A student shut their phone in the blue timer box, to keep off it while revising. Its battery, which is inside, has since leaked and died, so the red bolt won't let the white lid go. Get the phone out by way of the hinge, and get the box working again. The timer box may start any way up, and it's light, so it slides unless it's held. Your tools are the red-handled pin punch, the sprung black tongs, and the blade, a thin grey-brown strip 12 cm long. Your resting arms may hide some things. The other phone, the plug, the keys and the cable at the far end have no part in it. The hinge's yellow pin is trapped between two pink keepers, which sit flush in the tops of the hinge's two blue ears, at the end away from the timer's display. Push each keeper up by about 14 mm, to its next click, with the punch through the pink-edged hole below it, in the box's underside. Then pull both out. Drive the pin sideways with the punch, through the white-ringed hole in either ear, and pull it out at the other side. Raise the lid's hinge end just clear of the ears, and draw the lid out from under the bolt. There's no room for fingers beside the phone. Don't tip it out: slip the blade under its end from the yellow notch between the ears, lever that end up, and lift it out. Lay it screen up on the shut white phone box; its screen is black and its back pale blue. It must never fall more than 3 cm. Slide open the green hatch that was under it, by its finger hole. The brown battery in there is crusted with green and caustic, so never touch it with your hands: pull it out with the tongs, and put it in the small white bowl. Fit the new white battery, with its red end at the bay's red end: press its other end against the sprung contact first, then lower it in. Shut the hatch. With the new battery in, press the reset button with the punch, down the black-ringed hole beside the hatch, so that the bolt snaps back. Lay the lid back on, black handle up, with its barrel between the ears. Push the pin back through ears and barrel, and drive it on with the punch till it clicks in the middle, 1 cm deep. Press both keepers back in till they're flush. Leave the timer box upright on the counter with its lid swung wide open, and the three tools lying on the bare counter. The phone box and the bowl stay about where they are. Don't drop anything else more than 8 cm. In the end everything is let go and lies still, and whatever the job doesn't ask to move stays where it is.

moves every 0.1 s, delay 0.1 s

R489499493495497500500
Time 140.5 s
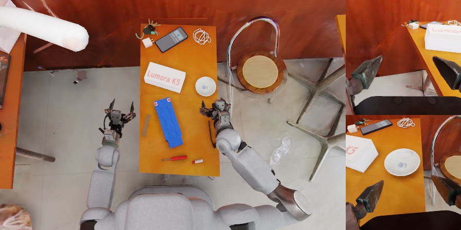C575 R546830357486561578598500518089e617789233 L439829355512529595599500488088e418818194

R479499487490495501500
R470493486489494502500e508480532
R468494485488493501500e515465542
R481493491493494498500
R480494491494495499500
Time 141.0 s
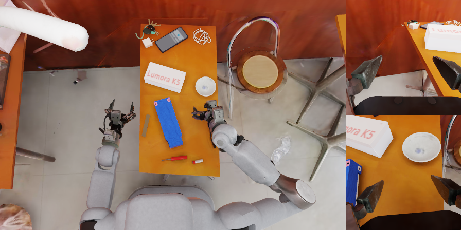C575 R534830350479575563596506526089e618783243 L439829355512529595599500488088e418818194

R472498483491496500500
R472496485492495499500
R470495486493495498500e493486534
R470496485493497497500
R469496485493497498500
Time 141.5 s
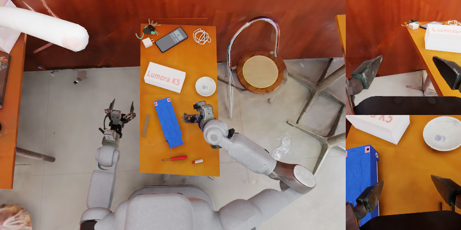C575 R520830340478585547595508530089e615776260 L439829355512529595599500488088e418818194

R468496484492497497500e479494538
R469497484491498494500e475488545
R472496488492498494500
R474497490493499495500
R478499491493500495500e475482536
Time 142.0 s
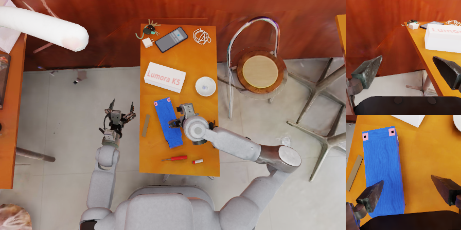C575 R506829331484593532595505532089e603773277 L439829355512529595599500488088e418818194

R479500491493499495500e480469535
R489498497496499495500
R492500499497499496500
R492503496496500497500e489479517
R493503497497500497500e490477516
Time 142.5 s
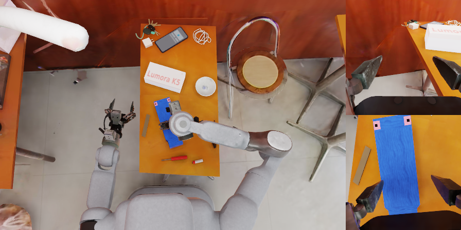C575 R499829327489597523595503532089e595766289 L439829355512529595599500488088e418818194

R495501500498499497500
R494502499498499498500
R494502498498500498500e491480511
R494503497497500498500e491474513
R498500502
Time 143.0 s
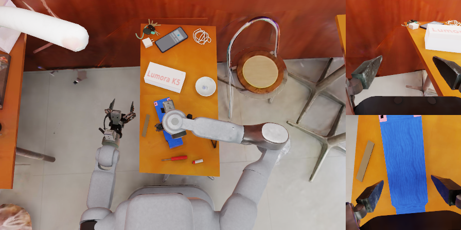C575 R495831324492598518594501533089e590758294 L439829355512529595599500488088e418818194

hold
Re499493502
Re500493502
hold
hold
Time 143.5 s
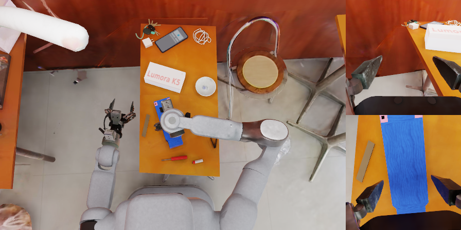C575 R495830325494598518594500533089e589753296 L439829355512529595599500488088e418818194

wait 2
R501508500
R501515500
R502517500e498490503
R501514500e497482505
R503510504
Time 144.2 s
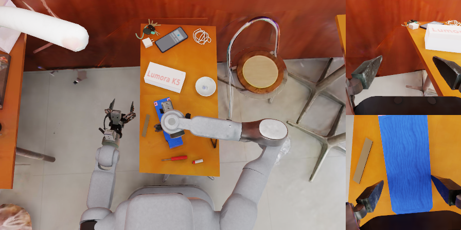C575 R495836325493598517594501533089e589751297 L439829355512529595599500488088e418818194

R501510503
R499509500e495488504
R499510499e495485505
R500500500500500500500
R500500500500500500500
